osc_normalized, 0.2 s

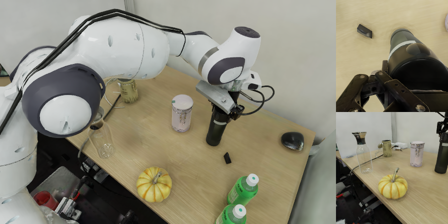R 637 -258 182, 0 -1 -100, 30 95 -1, 70. Camera 102 -364 779, 55 37 -75, 56 -83 0

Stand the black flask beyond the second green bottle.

[0.000, 0.000, -0.003, 0.000, 0.000, 0.000, 0.34]
